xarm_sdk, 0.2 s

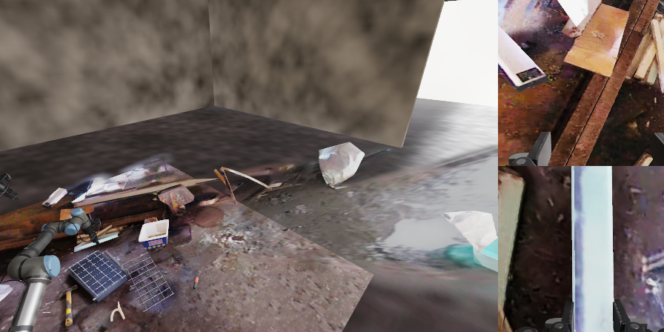R 680 141 63, 20 -6 -98, -27 -96 0, 35. L 376 535 441, 48 1 -87, 0 -100 -2, 87. Camera 373 -1721 1436, 66 60 -44, 67 -74 0
right.set_servo_cartesian([679.6, 141.4, 62.9, 179.7, -12.0, -15.4])
right.set_gripper_position(344)
left.set_servo_cartesian([376.4, 535.2, 440.7, -179.0, -29.0, -0.7])
left.set_gripper_position(848)

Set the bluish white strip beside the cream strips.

right.set_servo_cartesian([679.6, 141.4, 49.9, 179.6, -12.0, -15.4])
right.set_gripper_position(0)
